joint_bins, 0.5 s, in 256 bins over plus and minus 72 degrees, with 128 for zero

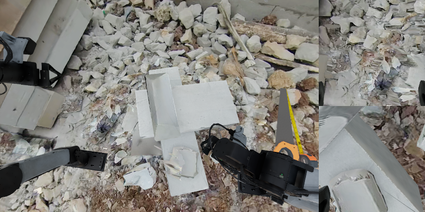R joints 69 68 49 -50 4 94, 103 -163 224, 20 31 -93, -39 -84 -37, 98. L joints 13 76 97 -83 5 12, 272 450 416, 48 2 -88, 0 -100 -2, 98. Camera 61 -2 822, 32 11 -94, 13 -99 -7

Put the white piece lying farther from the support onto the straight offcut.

130 137 115 136 132 140 254 128 128 128 128 128 128 255
